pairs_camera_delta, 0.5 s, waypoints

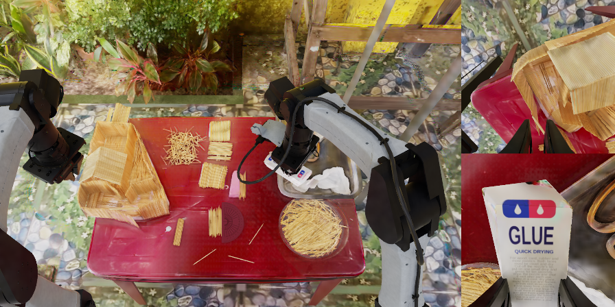R 145 31 867, 2 53 85, 61 -68 41, 36. L -331 42 750, -3 49 87, 44 -77 45, 12. Camera 856, 0 -49 -87

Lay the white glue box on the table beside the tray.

R: position x=-48 y=+2 z=-17 rotation rx=+2.7 ry=+22.5 rz=+40.8 grip=-4 | L: position x=+0 y=+0 z=+0 rotation rx=+0.0 ry=+0.0 rz=-0.1 grip=-1
